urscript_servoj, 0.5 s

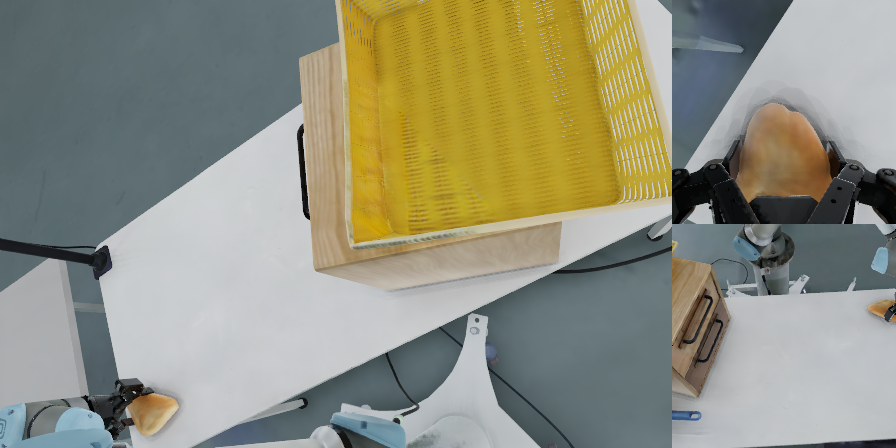R joints 182 -123 -97 -50 90 27, 105 635 10, 0 0 -100, 92 -40 0, 78. Camera 350 -251 887, 20 43 -88, 9 -90 -42
servoj([3.1850, -2.1393, -1.6965, -0.8793, 1.5738, 0.4658])
rq_move(31)

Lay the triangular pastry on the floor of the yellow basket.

servoj([3.1690, -2.0576, -1.7135, -0.9441, 1.5738, 0.4418])
rq_move(145)
